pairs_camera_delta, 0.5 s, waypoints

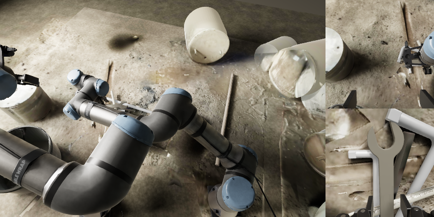R -349 -25 1133, 20 41 89, -4 -91 42, 42. L -543 -97 736, -3 9 100, 100 1 3, 88. Camera 996, 1 -56 -83

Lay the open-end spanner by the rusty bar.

R: position x=+8 y=+15 z=+34 rotation rx=+0.4 ry=-0.3 rz=+0.0 grip=+1
